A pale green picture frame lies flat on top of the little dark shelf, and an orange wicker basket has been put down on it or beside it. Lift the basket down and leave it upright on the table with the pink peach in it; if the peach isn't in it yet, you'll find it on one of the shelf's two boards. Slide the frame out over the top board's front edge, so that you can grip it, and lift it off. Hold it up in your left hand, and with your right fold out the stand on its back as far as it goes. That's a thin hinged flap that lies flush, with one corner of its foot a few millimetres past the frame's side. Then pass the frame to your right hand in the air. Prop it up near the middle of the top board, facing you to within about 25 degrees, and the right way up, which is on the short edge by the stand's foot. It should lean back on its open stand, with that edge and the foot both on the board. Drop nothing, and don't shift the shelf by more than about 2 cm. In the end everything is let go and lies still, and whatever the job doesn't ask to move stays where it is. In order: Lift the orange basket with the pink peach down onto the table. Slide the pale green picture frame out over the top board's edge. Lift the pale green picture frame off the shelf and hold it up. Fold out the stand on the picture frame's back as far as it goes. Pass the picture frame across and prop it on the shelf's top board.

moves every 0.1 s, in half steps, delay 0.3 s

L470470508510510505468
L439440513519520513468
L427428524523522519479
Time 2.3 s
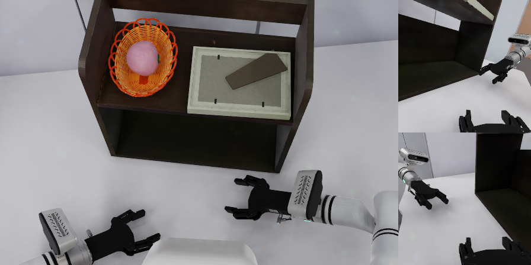C564 R518761338417547529534502594063e571692275 L474762322583531547554478419062e429696260

L437428523523520517495
L449428525521518517500
L451430527521518521500
L463430528521516523500
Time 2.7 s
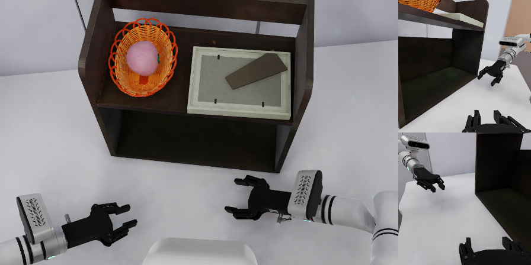C564 R518761338417547529534502594063e571692275 L463750325585533540545493411031e425694262

L470430532519514523500
L482430533519514523500
L488430537519512523500e481488515
L498432540519510525500e485488513
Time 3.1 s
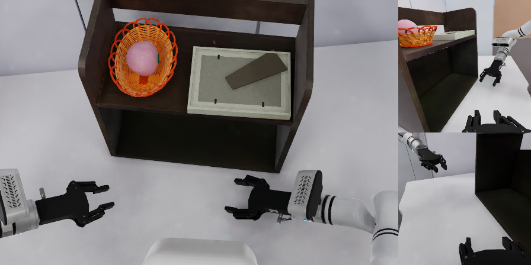C564 R518761338417547529534502594063e571692275 L453734331584541535533514406030e421692266

L498434544519506527500
L511432548518506529500
L519434547516506529500
L529434549518504529500
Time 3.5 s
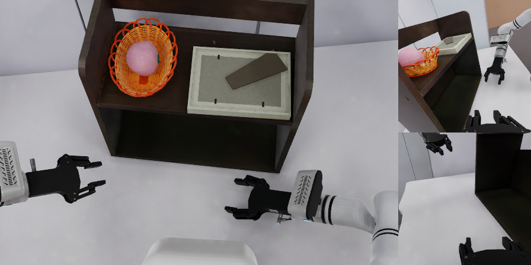C564 R518761338417547529534502594063e571692275 L452720339578551536523531408030e419690270

L533436552518500531500e498480534
L545436556518498531500e500476540
L545434560518496533500
L555434561518496533500
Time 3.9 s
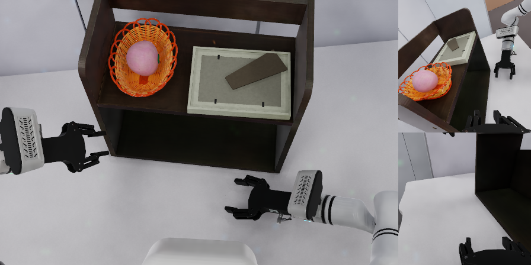C564 R518761338417547529534502594063e571692275 L458707349567562540513544411030e421686278

L559432563518496535500
L536458538513498521500
L513480513506500506500
L496500502
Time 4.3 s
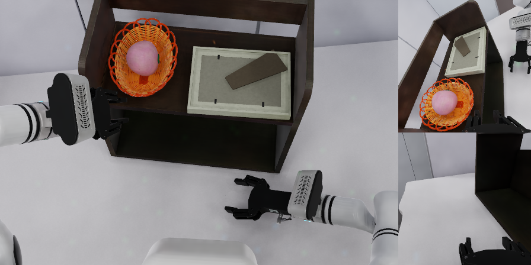C564 R518761338417547529534502594063e571692275 L468695361549571550505555416030e423681288

hold
hold
L507518514500496500500
L515536527500494500500
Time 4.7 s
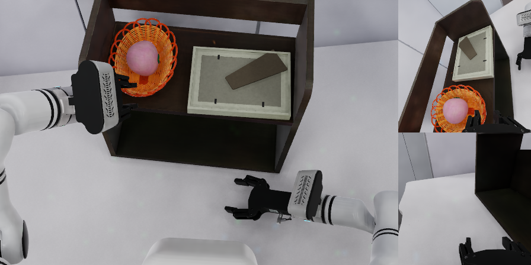C564 R518761338417547529534502594063e571692275 L470693363547571552504557418030e426678292

L523546527498494500500
L519542525498494498500
L515528517
L506514506500498500470e492504492
L504504500500500500470e488500495
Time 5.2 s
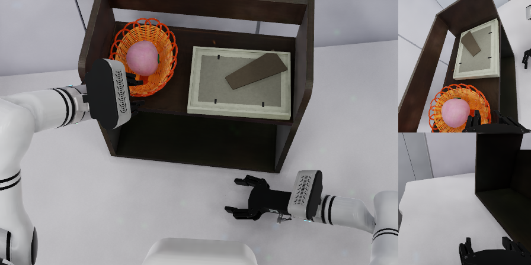C564 R518761338417547529534502594063e571692275 L473700368545571554507557418030e429680290

L496500500500500500482
L498500502500498500493
L498500500500500500493
L500500500502500500493
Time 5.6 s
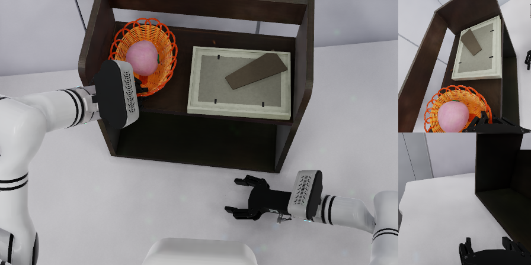C564 R518761338417547529534502594063e571692275 L474701369545571554508557418007e429681290

L501468488
L501438476
L501450486
L500484496
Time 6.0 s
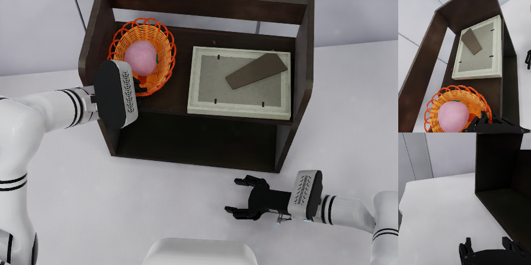C564 R518761338417547529534502594063e571692275 L474700368544572554509556418007e428680290

hold
hold
hold
R500470504502496496460 L498496470502510498493
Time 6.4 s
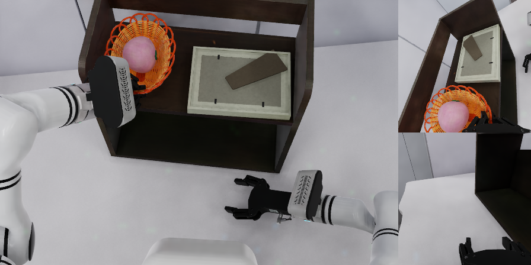C564 R518761338417547529534502594063e571692275 L474694366545571554508557418007e428678292

R500440506502494492460 L497494440502520498493
R498430504503490490460 L494498428500522498493
R498434500503490490470 L494500432502520500493
R498432504505490490482 L494502434502520500493
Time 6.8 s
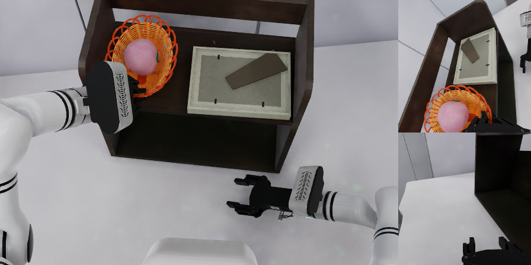C564 R518755340418549528532501595030e570692273 L474693360549570552503558419007e426679290

R498432504503490490500e530492498 L496502434500520498493e458506468
R500432506503490490500e540488506 L497508438500518498493e456506464
R511430511505492488500 L495514442502518500493
R507430510505492488500 L497516446500516500493
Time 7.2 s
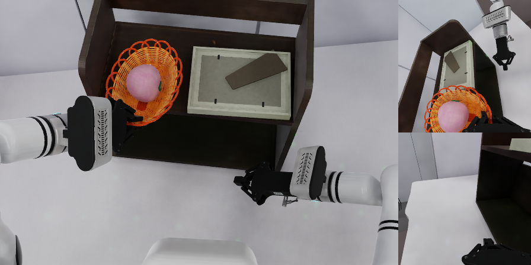C564 R517741340419554522525498597000e571693271 L474693346557569544491559420007e421682285

R502428508505490488500 L499520448500516498493
R503430510505490488500e534472538 L501524450500516498493e476514455
R503434512505490490500e534470540 L502526454500512498493e473510453
R505434516505492488500 L500532460500512500493
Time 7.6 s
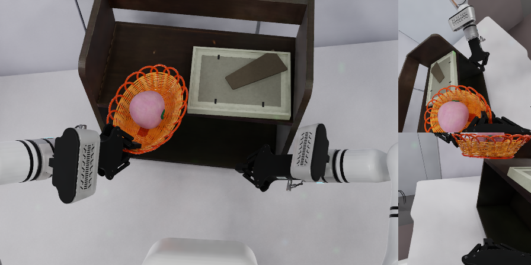C564 R518726342423560520520494598000e577689275 L473696335563568537481560422007e416684278

R505432520507492486500 L502542460500512500493
R503444518507494490500 L506536466498510498493
R503446522507496488500 L508544470498508498493
R503442528507496486500 L510558471500508500493
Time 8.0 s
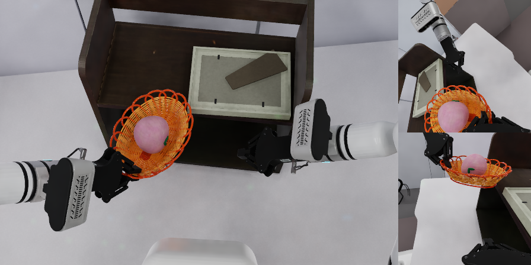C564 R518713344427566517514490598000e582683284 L474703326566568531473560425007e414687269

R501454526507496490500 L507546478e504514456
R503462526507496490500 L509548485496502498493e504510460
R504462530507498486500 L507560488498504500493
R502464530507500488500 L505560488
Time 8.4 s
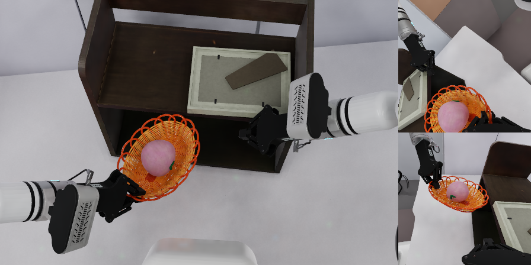C564 R518702349431570519511484598000e583676293 L475712320567569527469560426007e416691260

R502472530507500488500 L510558491498500498493
R504476534507500486500 L512566495e508506466
R502472536509500487500 L512570495498500500493e502502468
R502476538509502487500 L506572498
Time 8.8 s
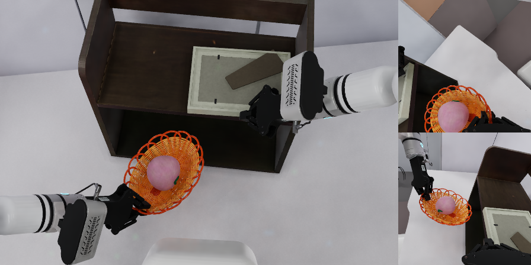C564 R519696355437575521509479597000e583669300 L476724318568569525466560427007e418694253

R504482542511504485500 L506572498498500502493
R502482544511504487500 L512570495e503500486
R503486548511504487500 L514570497e495498488
R503490552511506485500 L506572498498500502493
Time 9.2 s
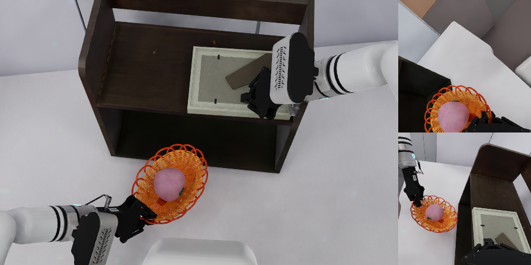C564 R519692362445579527507472596000e581663306 L478739317567570524465559427007e420695247

R501492550511506487500 L506568498
R501496558515506485500 L510562497
R502504570517508483500 L510562497e494498506
R499502550513506487500 L508540498e482494509
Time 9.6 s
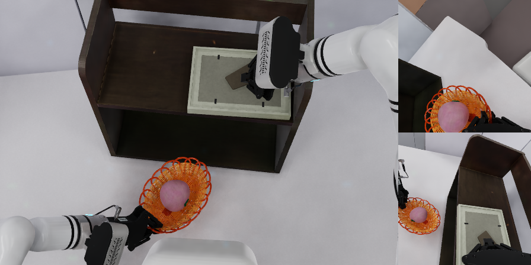C564 R519690372453581535508464593000e578658309 L480753317566571523464558427007e421695245

R497508548511508489500 L498530502
R499514558513510487500 L498530504
R499514556513508487500 L502532498
R496512544511506489500 L508514500498500498523e487496511
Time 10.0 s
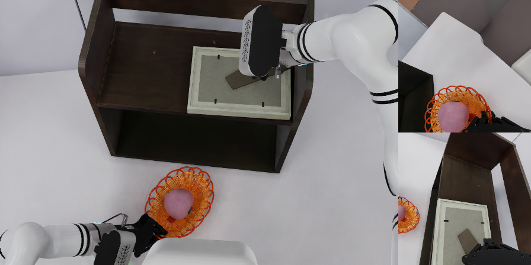C564 R520691383464581546509454589000e574656312 L481762317567571524464558427007e421695245

R498514536510506491500 L506502500498500498523e481492511
R498512530508504494500 L496500502500502500518
R497510524506504496500 L496504500
R497508520506502498500
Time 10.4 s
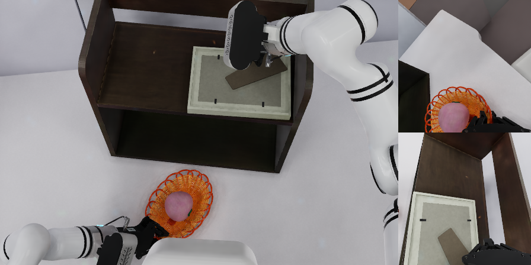C564 R520694394473580554510446584000e570655313 L482766317567570523465558426026e420694246

R497508514504502498500
R499506512 Le484494501
R499506510502502498500 Le480492503
R499504510504502496500 L496500502
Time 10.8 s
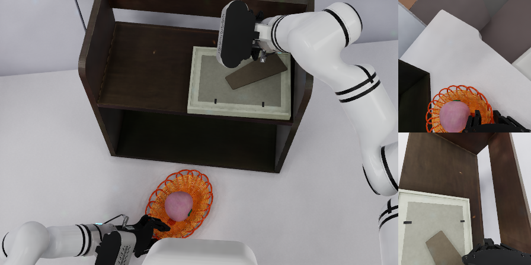C564 R520695398476578558510443581000e568656313 L481766317567571523464557426029e418694247

R499506510
R497504510502502498500
R498502506
hold
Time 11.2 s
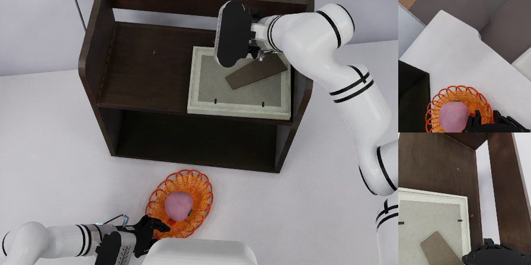C564 R520696400479578559510441580000e567656313 L481766317567571522464557427029e417693248

hold
hold
hold
hold
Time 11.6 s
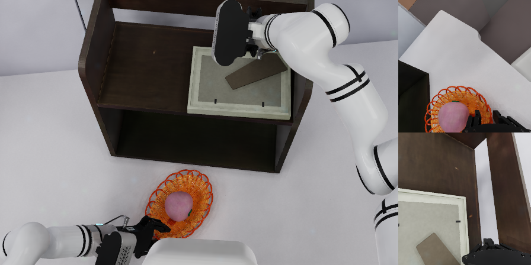C564 R520696401480577560511441580000e566656314 L481766317567571522464557426029e416693248

R498526500496504504500 L482476495
R496550502490508509500 L465452490
R498548492490506509500 L464442496508500498516
R495528484494504506500 L474442503514502493516
R495512476 L493440516517504487510
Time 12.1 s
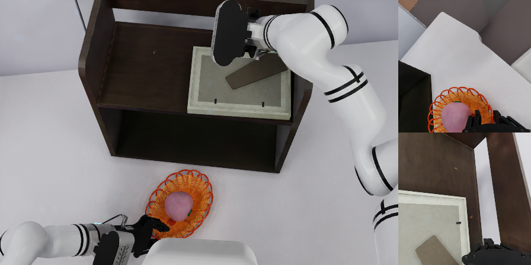C564 R520701401479579558514444581000e566657313 L479761316568570522464558427029e414692246

R496506470 L505438528521506485500
R501504478 L507460520515502489500
R501506476 L509462522515502489500
R501506472 L514448529521504485500
